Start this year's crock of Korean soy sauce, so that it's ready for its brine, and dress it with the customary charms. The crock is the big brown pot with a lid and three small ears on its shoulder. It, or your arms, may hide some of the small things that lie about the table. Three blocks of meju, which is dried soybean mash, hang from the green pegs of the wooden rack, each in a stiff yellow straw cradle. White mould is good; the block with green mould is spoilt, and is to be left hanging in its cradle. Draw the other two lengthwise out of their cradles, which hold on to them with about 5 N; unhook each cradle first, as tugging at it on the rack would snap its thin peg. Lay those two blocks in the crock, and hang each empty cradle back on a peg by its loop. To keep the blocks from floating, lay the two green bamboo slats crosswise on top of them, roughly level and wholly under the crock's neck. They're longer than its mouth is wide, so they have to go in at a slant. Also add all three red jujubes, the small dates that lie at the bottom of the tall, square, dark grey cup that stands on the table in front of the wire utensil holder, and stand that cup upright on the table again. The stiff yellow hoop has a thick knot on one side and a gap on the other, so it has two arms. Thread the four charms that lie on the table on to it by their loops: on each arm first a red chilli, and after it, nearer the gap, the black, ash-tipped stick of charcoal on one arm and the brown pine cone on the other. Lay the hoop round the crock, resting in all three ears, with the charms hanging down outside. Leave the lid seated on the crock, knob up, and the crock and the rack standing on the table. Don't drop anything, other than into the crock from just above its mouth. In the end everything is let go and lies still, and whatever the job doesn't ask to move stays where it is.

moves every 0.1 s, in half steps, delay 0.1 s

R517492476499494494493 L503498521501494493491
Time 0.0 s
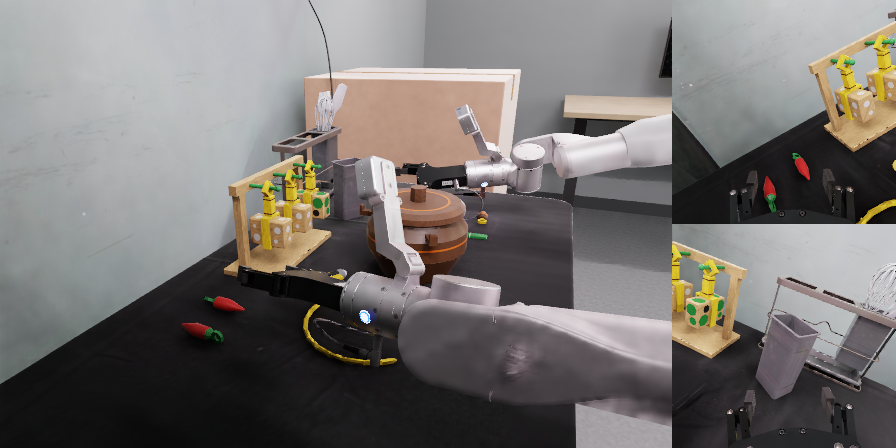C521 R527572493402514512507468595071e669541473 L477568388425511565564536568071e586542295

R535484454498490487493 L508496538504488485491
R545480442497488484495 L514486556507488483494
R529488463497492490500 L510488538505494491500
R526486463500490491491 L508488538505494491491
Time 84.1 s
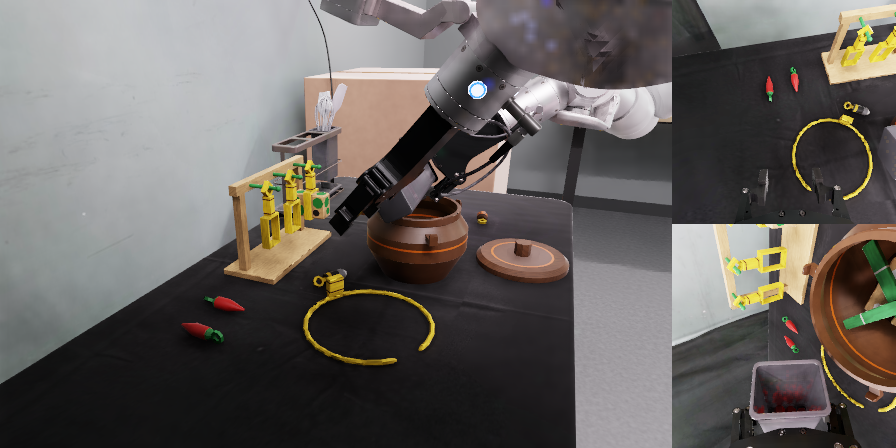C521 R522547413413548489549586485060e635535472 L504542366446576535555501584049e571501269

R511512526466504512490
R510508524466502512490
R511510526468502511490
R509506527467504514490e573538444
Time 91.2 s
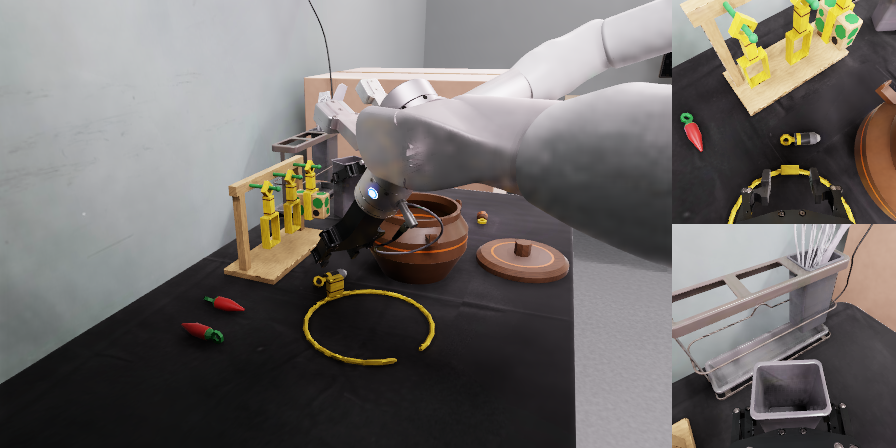C521 R504570495450548572582500557060e607508469 L500573408466576555585500552043e554515298

R501504502
hold
hold
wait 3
R500502500500500500514 L499516503
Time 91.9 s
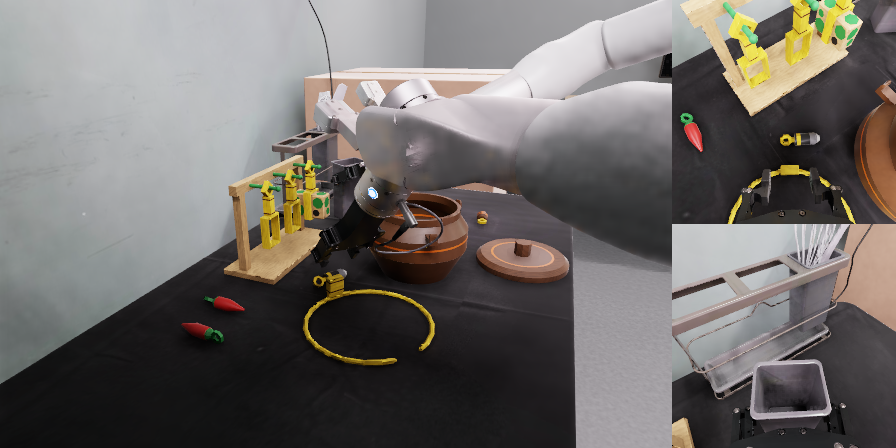C521 R504570496450547573582500557060e607508469 L500572408466576555585500552043e554515299

R500502500500500500511 L497532508
R502500499500500500510 L498544510
R501496497 L499546512
R513474480 L498544510
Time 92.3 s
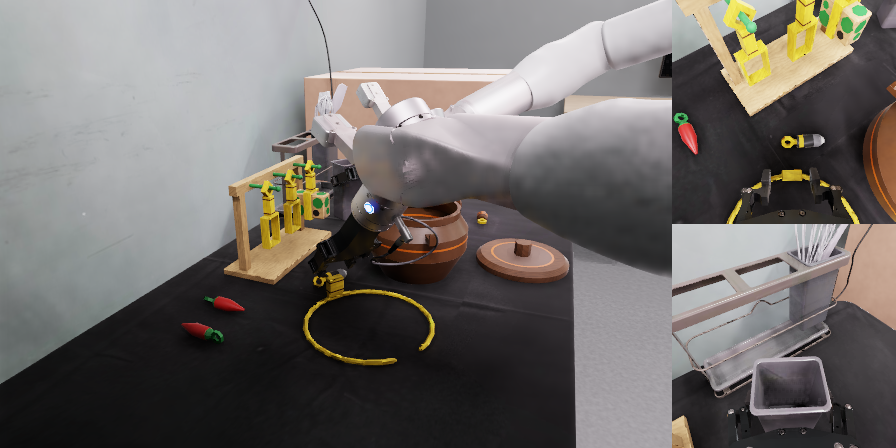C521 R504571495450547572582500557069e607508469 L498578409466576555585500553043e554517300

R524454468 L500540509
R516456470 L502528508
R515460472497492499500 L503514505499502498460
R522456471495488494500 L504504503500502500460
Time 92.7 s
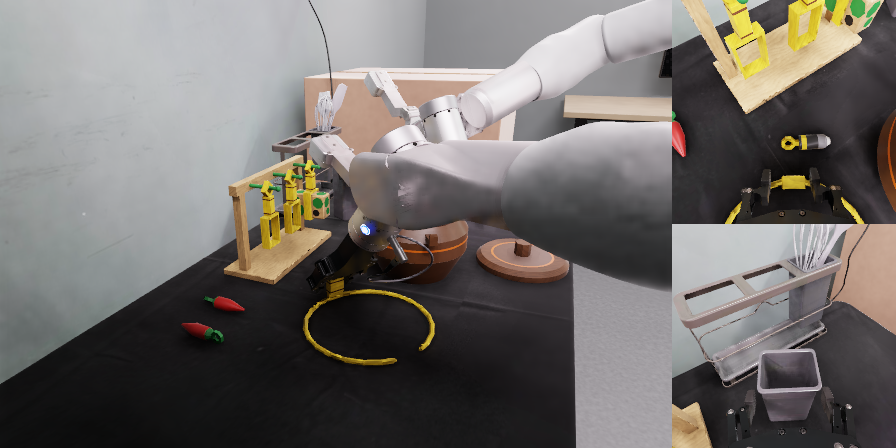C521 R508565490450548572582500557070e608506472 L498584410466576555585500553043e554518303

R542460481493480490500e539450565 L501502502498500501470
R558466496493474490500e561446579 L501500502498500501477
R547480510496482493500 L504500503500500500477
R546480506495488494500 L504500503500500500477
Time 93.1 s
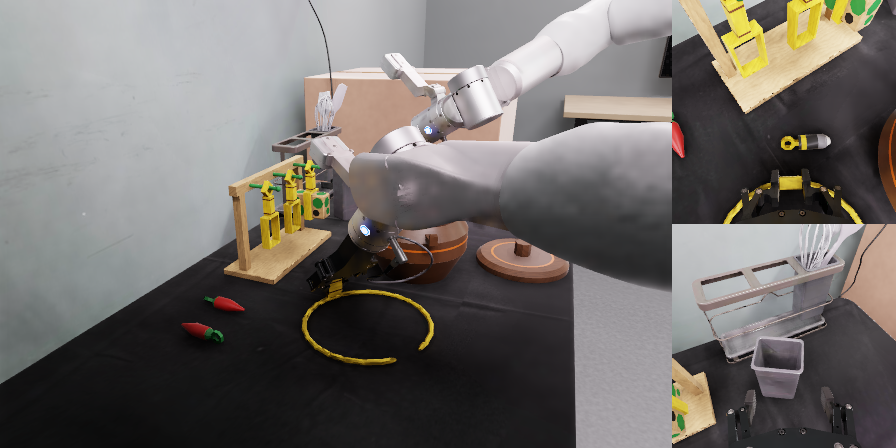C521 R517559486444555562573497568070e617497485 L498585410466577555585500553024e554519303

R555480499495486494500
R559478507496486496500
R540486505496490497500
R533488504497492495500e531466523
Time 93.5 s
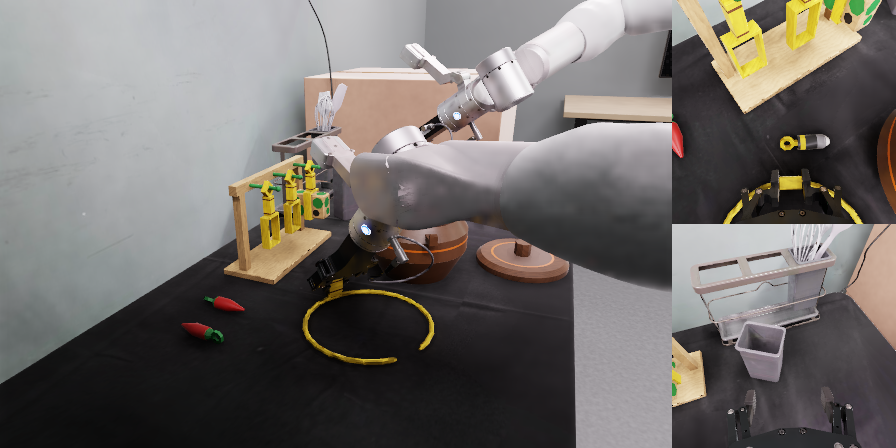C521 R527556487441559555566497575070e628493494 L498585410466577555585500553024e554519303

R530488501497490495500e529464519
R527484505498490496500
R524488504498494496500
R520492504499496498500
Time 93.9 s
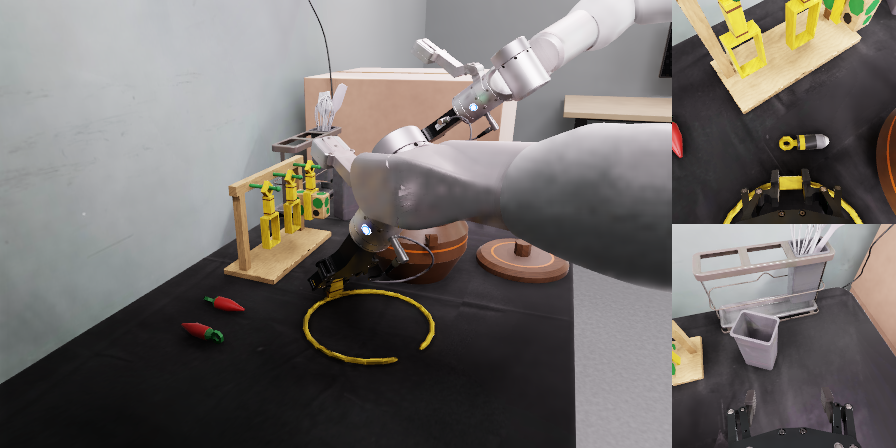C521 R533554487440562550561496579070e634488497 L498585410466577555585500553024e554519304

R514492502497494499500
R515492504
R513492505499496498500e514478506
R514494502e513476505
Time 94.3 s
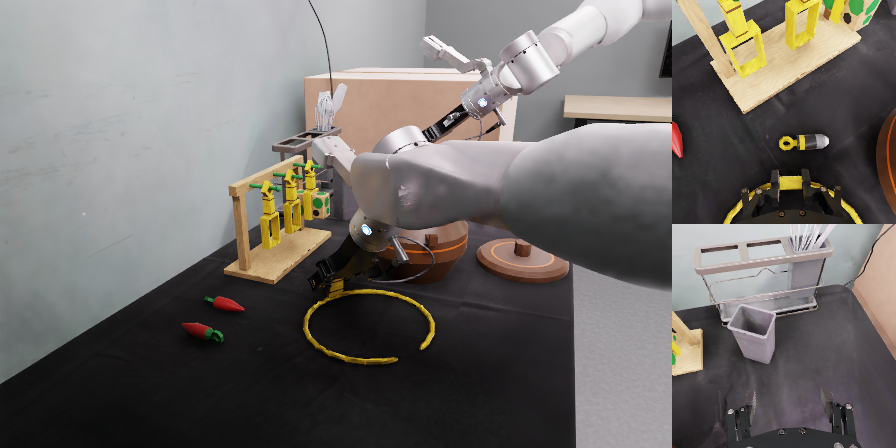C521 R536554487439564547558497581070e638486499 L498585410466577555585500553024e554519304

R509490505500498500500
R504494503
R501496502
hold
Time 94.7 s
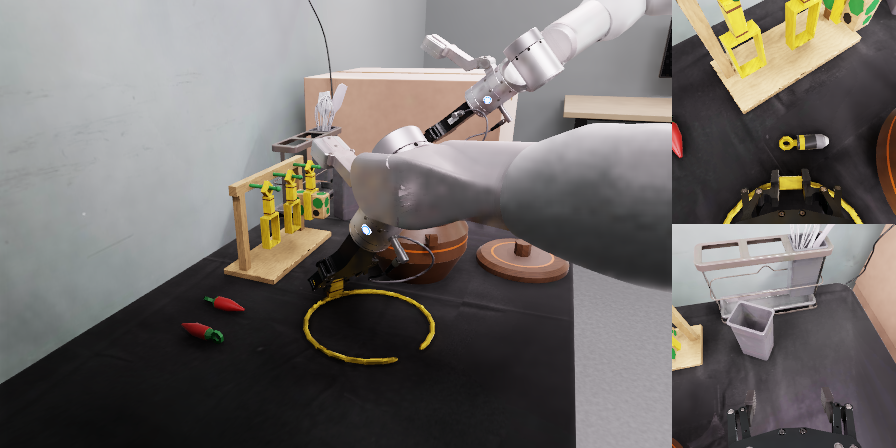C521 R537553487439565546557496582070e639484500 L498585410466577555585500553024e554519303

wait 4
L500472500
L500442500
L494404501503496501490
L491386500501490502490
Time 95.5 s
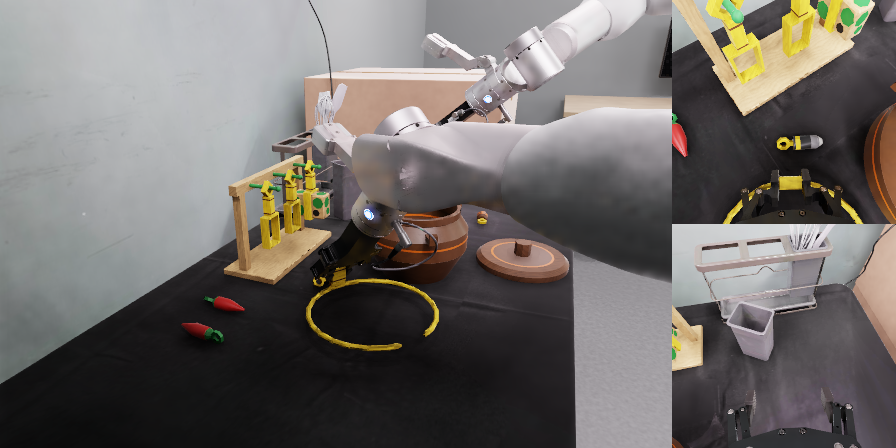C521 R537553487439564546557497582070e640484500 L499578410467577554585499553024e554517303

L492374502502488504490
L496372504502488504490
L501376515502484504490
L507378528504484503490
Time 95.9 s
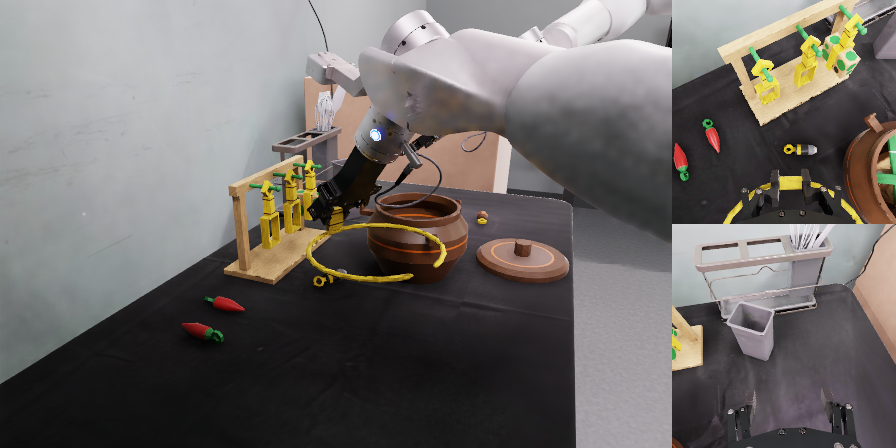C521 R537553487439564546557496582070e640484500 L498555410461578550579500561024e552514304

L520412550504484503490e473474549
L521444561502484504490e471466554
L527466565499486503490
L517478543500492500490
